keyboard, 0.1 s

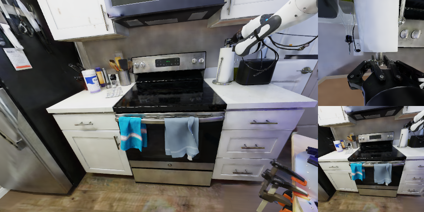R 572 18 1079, -3 30 95, -100 -1 -3, 37. Camera 343, -4 45 89, 100 8 0

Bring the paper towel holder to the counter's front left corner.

> x36
